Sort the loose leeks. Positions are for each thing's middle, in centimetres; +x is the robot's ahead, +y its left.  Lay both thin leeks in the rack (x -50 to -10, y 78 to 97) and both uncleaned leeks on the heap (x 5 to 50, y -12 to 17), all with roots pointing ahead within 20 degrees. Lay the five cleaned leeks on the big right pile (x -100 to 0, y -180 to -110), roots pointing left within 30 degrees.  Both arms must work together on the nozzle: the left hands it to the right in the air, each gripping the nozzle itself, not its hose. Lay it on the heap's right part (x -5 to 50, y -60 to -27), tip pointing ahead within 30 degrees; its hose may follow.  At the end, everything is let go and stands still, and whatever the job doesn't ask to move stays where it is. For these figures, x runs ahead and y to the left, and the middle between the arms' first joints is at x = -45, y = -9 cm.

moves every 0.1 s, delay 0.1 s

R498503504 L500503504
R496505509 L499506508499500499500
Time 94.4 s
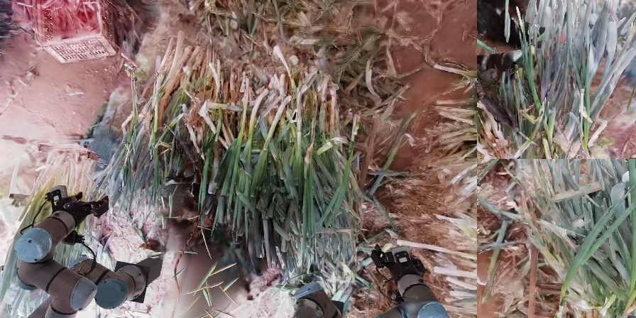C580 R625771223510588547402501519088 L371772264508588548401501515088

R491513522498499500495 L498514521497500499495
R486520534496499501495 L497521532496499498495
R478530552494499501489 L495532549493499497490
R472539566493498502489 L494541563492498496490
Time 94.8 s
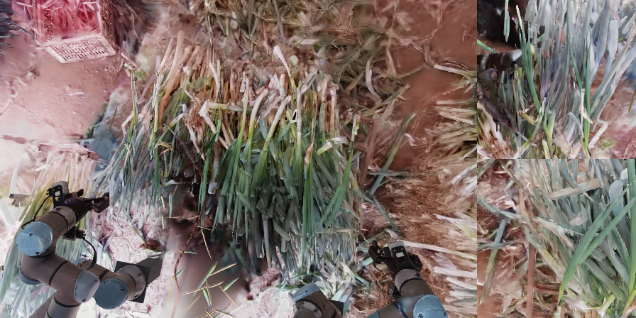C580 R623773227509588546402501519087 L371775268509588546401502514086

R466546579492498502486 L492549576490498495487
R461551587491498502488 L491555585490498494488
R459553592491498502485 L490558590489498494485
R457554594491498501488 L490561593489498494486
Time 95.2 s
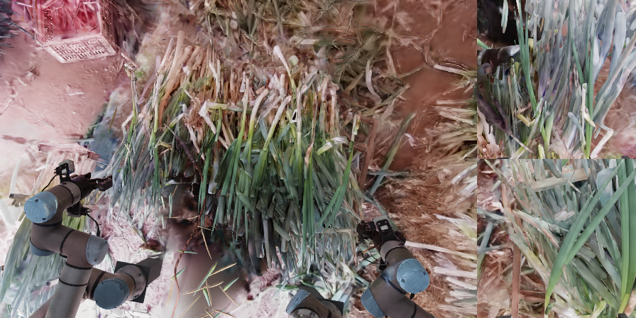C580 R616784244507592540402500517076 L369786285511591539401507512075

R457555596491498501484 L489562594488498494485
R457555596491498501488 L489562595488498494487
R457555595491498502485 L490561593488498494486
R458554593491498502488 L490560591489498494488
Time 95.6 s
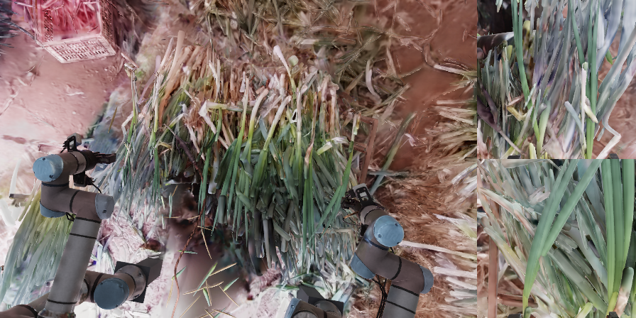C580 R605797267505594533401500516063 L366800307515594530401513510061

R462549583492498502488 L491553581490498494489
R467543574493498501491 L492547571491499495490
R474533557494498501492 L494536554493499496494
R481525543496499501495 L496528540495499497495
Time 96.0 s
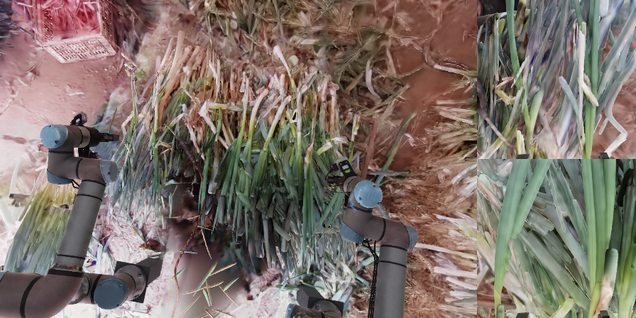C580 R596808287503597526401500514052 L364813327520596522402519507050

R487516527497499500500 L497518526497500498500
R492510516 L499511515
R496505509 L499505508
R498502504 L500502504
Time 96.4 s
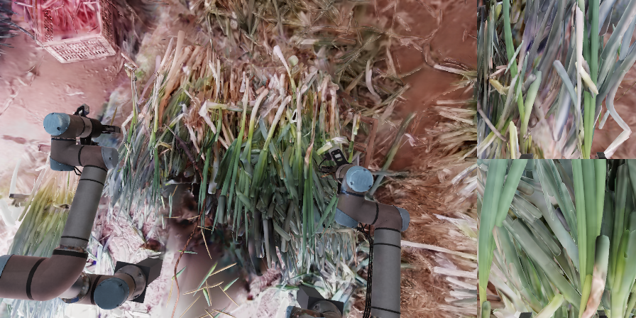C580 R592813295503597523401500513049 L363819334521596519402521506047

R499501502 L500501502
hold
hold
hold
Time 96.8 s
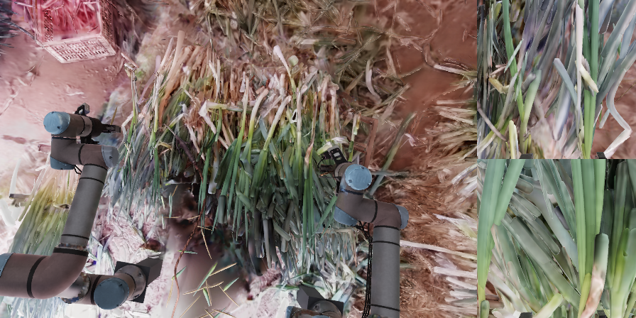C580 R592814296503597523401500513049 L363819335522596519402521506047

hold
R496502503 L498503504499499500500
R492505507499500501500 L497506507498499499500
R480513518496499501500 L492514517495499498500
R469520529494499502500 L489522526493499497500
R454530543492498502500 L483532538490498495500
R442537553490497502500 L479541548487498494500
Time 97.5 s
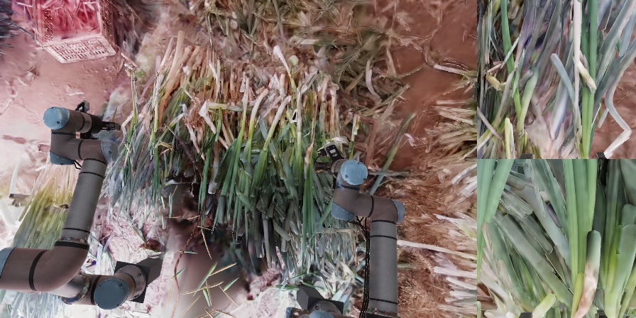C580 R588816300502598520401500513049 L361822339523596515403523505047

R440539555489497502500 L478543550487498494500
R440539554489497502500 L478543549487498494500
R452532543491498502500 L482535539490498495500
R462525534493499502500 L486527530492498496500
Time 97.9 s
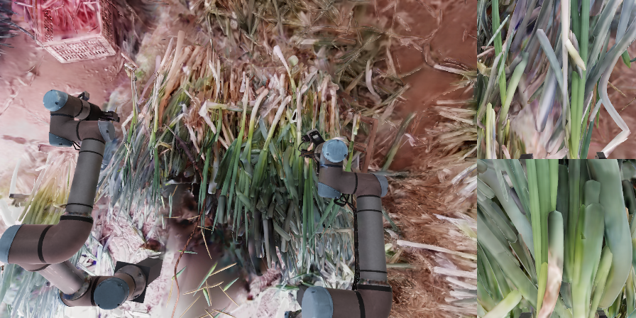C580 R574825312500599512401499510049 L356832350528596506404528500047

R475517521496499501500 L491518519495499497500
R485510513 L494511511497499498500
R492505507 L497506505
R496503503 L498503502
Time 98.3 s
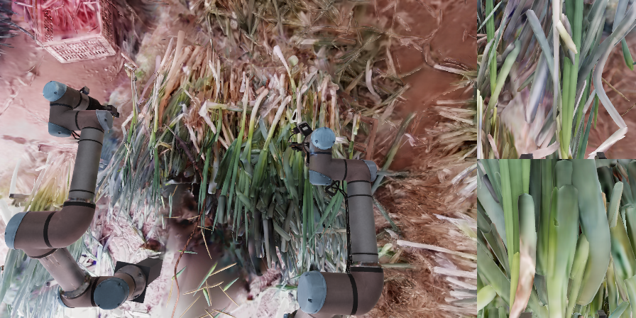C580 R567830319499600507400499509049 L353837356531595501405531498047

R499501501
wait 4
R500506499 L502505500
R501512498500501500500 L503511499500502500500
R502529496500502501500 L506528498500503499500
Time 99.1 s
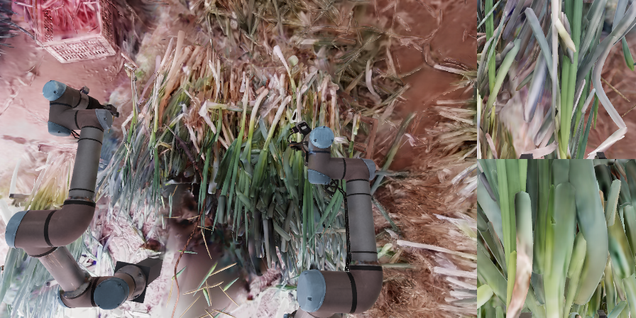C580 R566830319499600507400498509049 L353837356531595501405531497047

R503545493500504501500 L510544497500505499500
R503559491500505501500 L513559496500506498500
R504569490500505501500 L516569495500507498500
R503571492500504500500 L518570495500506498500
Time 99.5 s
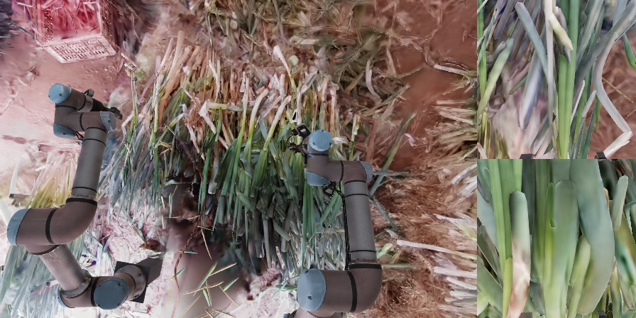C580 R566839318499600507401498511049 L355846356532595500405532500047

R503570495500503500500 L519568495500505499500
R502560497 L517557496500503499500
R502550499 L515547497
R502538500 L512536498
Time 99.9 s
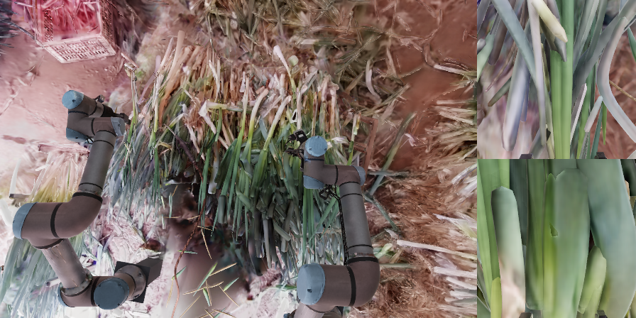C580 R567855317499600508401498514049 L359862355533594499406533504047

R501530500 L510528499
R501523500 L508521499
R501518500 L507517499
R501513500 L505511499
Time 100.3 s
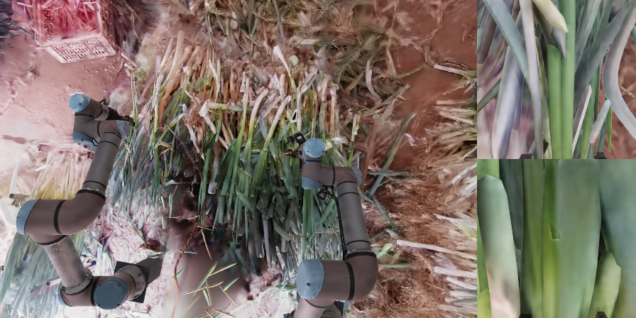C580 R567863317499600508401498514049 L361870355533594498406533505047

R501508500 L504507499
R501505499499501500460 L502504499500500500460
R501503499500500500460 L502503499500500500460
R501502499500500500460 L501502499500500500460
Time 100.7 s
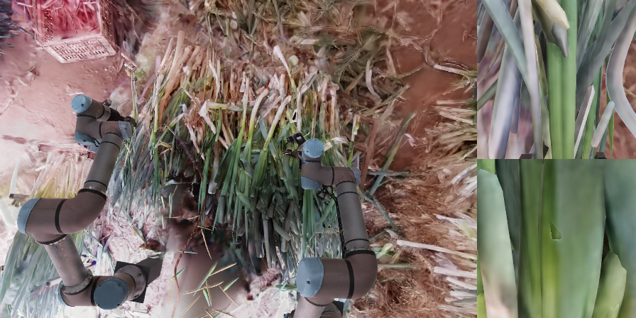C580 R567865317499600507401498515049 L362871355533594499406533505047

hold
R501501499500500500460 L501501500499500500466
R501500500500500500475 L501500500500500500480
R501500500500500500483 L500500500500500500487
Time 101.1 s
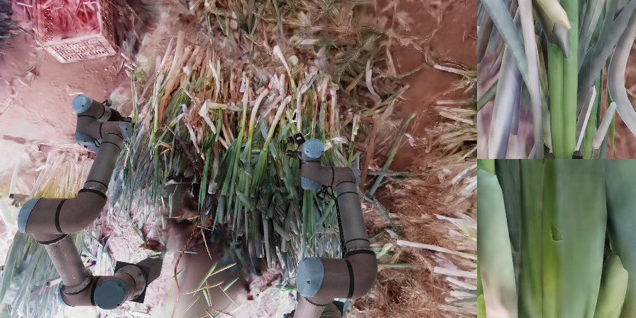C580 R567866317499600507401498515018 L362872355533594498406533505014

R501500500500500500483 L500499500500500500487
R501500500500500500483 L500499500500500500487
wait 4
R501494500 L500494501
R501489500 L500488501
R501473499 L499473500
R502457499 L498457500
R508439496 L491440495
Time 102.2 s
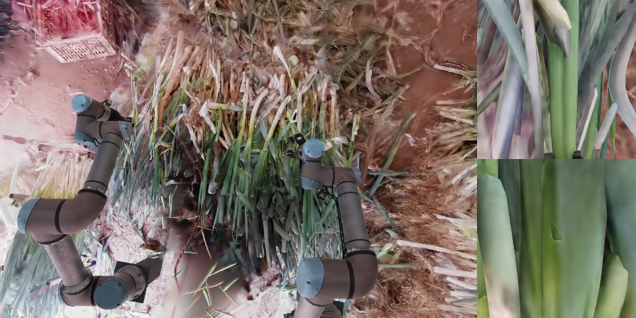C580 R567864316499600507401498515018 L362870354533594498406533505014

R515427492 L485429491
R522426488 L478428486
R527429485 L473431483
R524443486 L475444484
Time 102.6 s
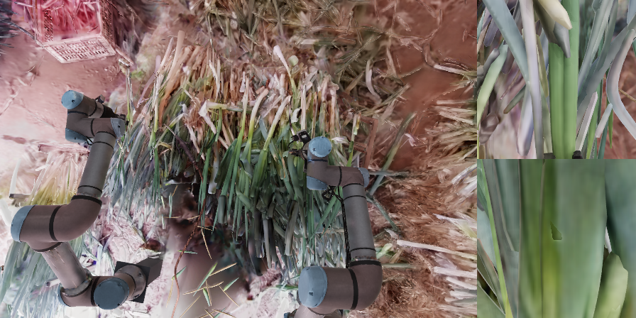C580 R570849315499600507401498515018 L359855352533594498406533505014

R521455488 L479457486
R514470492 L485471491
R508481496 L491482495
R504488499 L494490497
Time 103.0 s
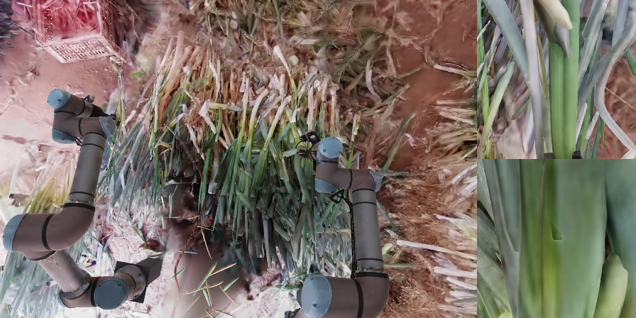C580 R575838312499600507401498515018 L355844349533594498406533505014

R502492500 L497494499
R501494501 L498496500
R500495501 L499498500
R500496501
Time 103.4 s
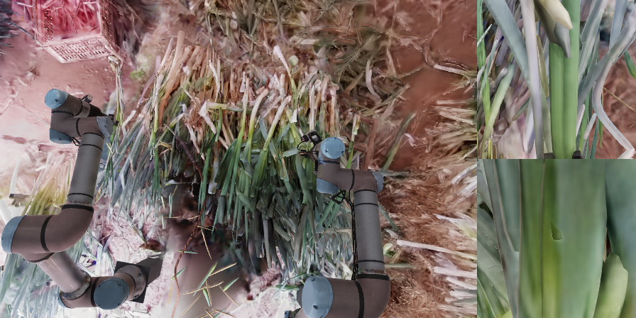C580 R576837311499600507401498515018 L354842348533594498406533505014

R500497501
hold
hold
hold
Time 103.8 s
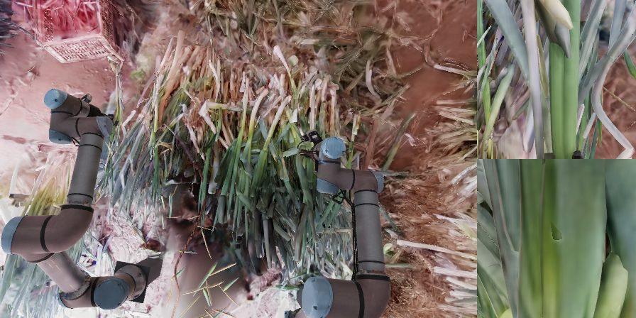C580 R576836312499600508401497515018 L353842348533594498406533505014

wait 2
R505501498 L496501497
R511501496499499500490 L492501494
R527500492498497500490 L481500486499501501490
R541499487498495499490 L471499478
R563498481497492499490 L456498467499502503490
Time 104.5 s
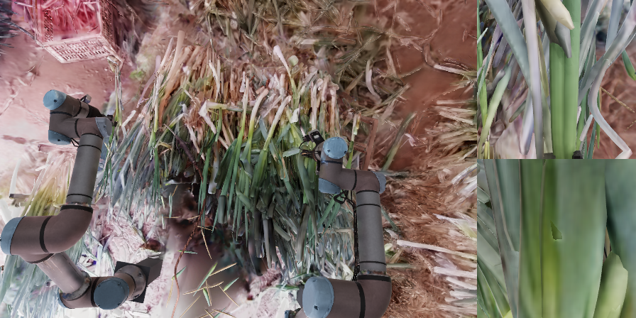C580 R579835311499600507401498514018 L352842347533594498406533505013

R580497476496490499490 L443498457499503503490
R595497470495487498490 L431497448498503504490
R604496466495486498490 L423497441498503504490
R609496461494484498490 L417497437498503504490
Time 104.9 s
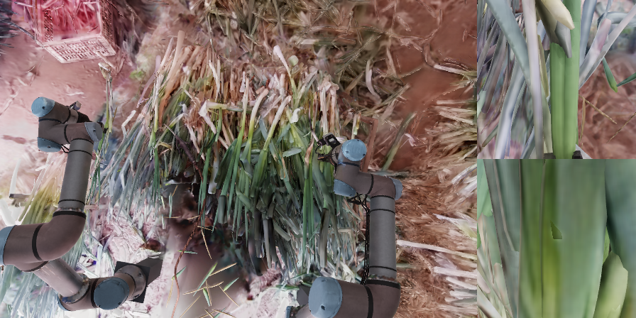C580 R597834307499600504400499506018 L339842338531595497405531507013

R611496458494484498490 L415498434498504504490
R611496454494483498490 L413498433498504504490
R611496451494482498490 L413498433498504504490
R610497448493482498490 L413498432498504504490
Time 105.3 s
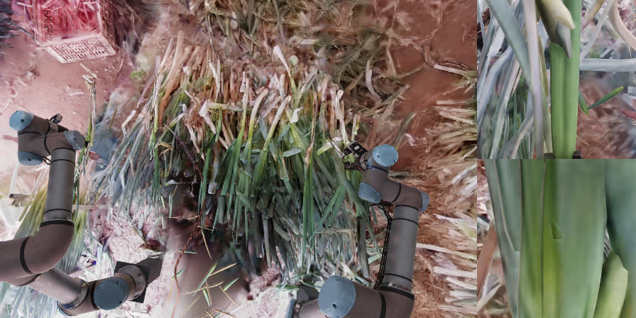C580 R624833298501600500400501492018 L319841322527596494404528509013

R608497445493481498490 L413497432498503504490
R607498442493480498490 L415498430498503503490
R605498440493480498490 L416499428498503503490
R604498437493479498490 L419500425498504503490
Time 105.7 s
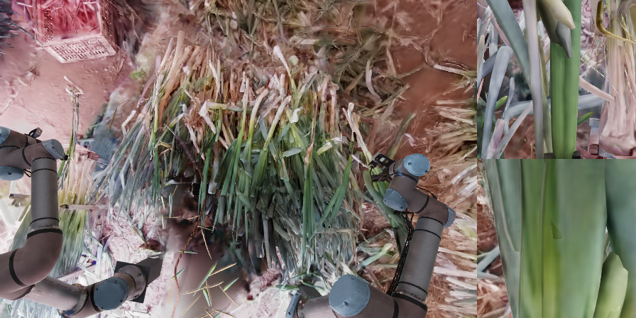C580 R651832286503600495403502476018 L298841306524597492404525511013

R603498435492479498490 L422501422498504504490
R602498433492479498490 L425502419498504504490
R601498432492479498490 L428503416498503504490
R601498432492479498490 L432504413499503503490
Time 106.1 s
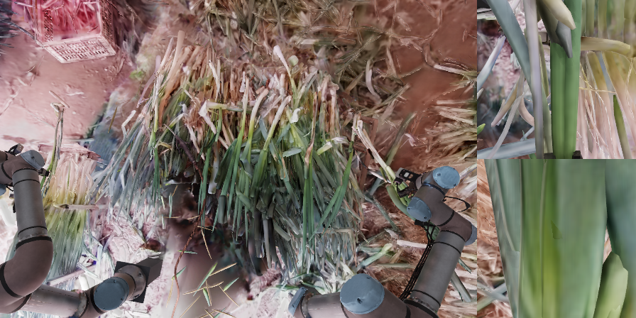C580 R676831271507599490409502460018 L279841287521597490403522514013

R601498432492478498490 L436505411499503503490
R601499433492478497490 L440507408499503503490
R601500433492478497490 L443508406499503503490
R600502431492478497490 L447509404499502503490
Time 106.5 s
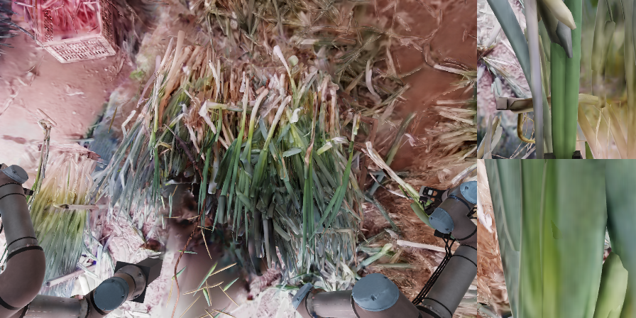C580 R701831256511598485417501444018 L264843265518598488403520516013

R599504429492477497490 L449509403499502503490
R596509425492476497490 L452510402499502503490
R593512422491475497490 L453510401499502502490
R589518418491474497490 L454511402499503502490
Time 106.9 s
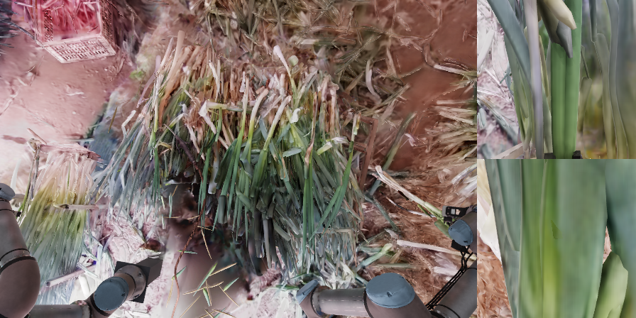C580 R725831239517597482430499429018 L251845242515598487403517518013

R584523415490473497490 L455513404499503502490
R580529412490472498490 L460521414499502502490
R577532410490472497490 L465529425499502502490
R571535413490473498490 L474542443
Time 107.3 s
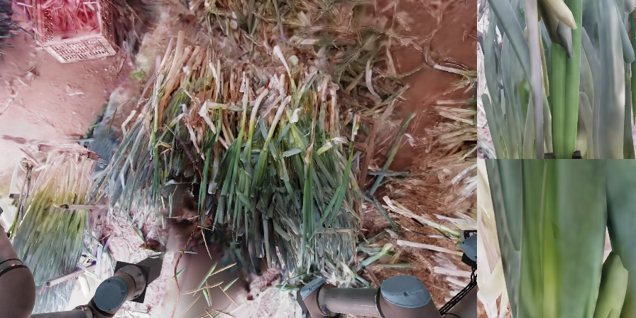C580 R747835220524595480447495415018 L241848219513598486403516520013

R567537415490474497490 L481554457
R555545428492479498490 L488563472
R545552440494483498490 L493568483
R532560456496489499490 L497568491
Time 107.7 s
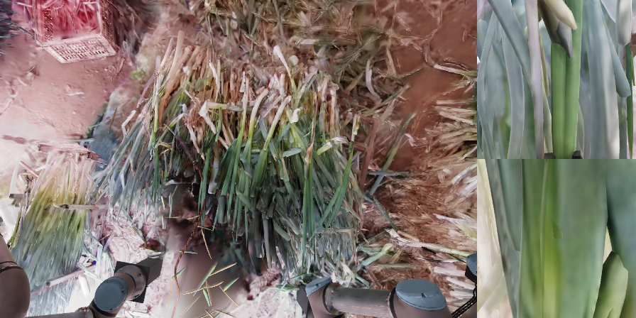C580 R764844200531592478467490406018 L236860208512598486403515521013

R522566469497493500490 L499566495
R513562480498496500490 L500556497
R507555487 L501547498
R503544492 L501537499
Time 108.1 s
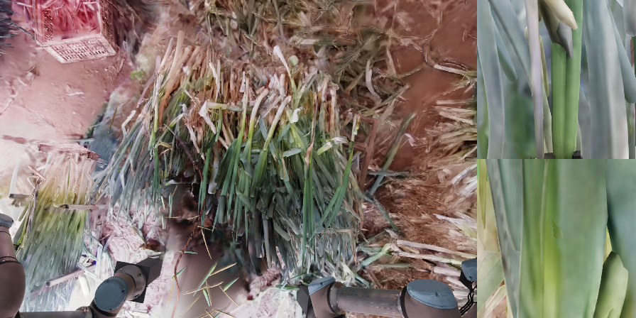C580 R771858192534592478473487404018 L235875206512598486403515521013

R501536496 L501529499
R500525498 L500520499
R499517499 L500513499
R499511499500500501523 L500508499499500500523
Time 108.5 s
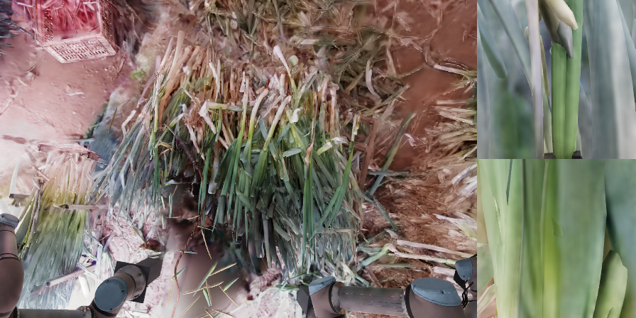C580 R771866191534591478474487404018 L235882206512598486403515521013

R498508499500500501523 L500505499499500500523
R498507499500500501523 L500503499499500500523
R498507499500500501523 L501502500500500500523
R498507499500500501521 L501501501500500500515
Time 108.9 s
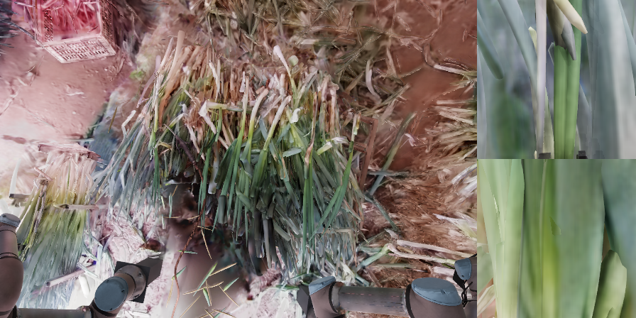C580 R772867191534591478474487404027 L235884206512598485403515520028

R498504500500500501506
R498504500
R499503500
R499502500
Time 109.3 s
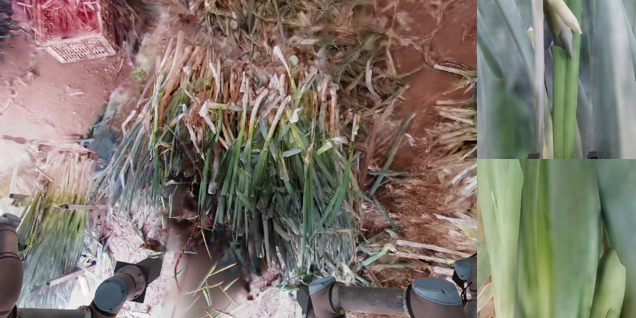C580 R771868190534592478474487404041 L235884206512598485403515520036

hold
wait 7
R499493501 L499495500
R496488503 L499491501
R490471507 L497479502
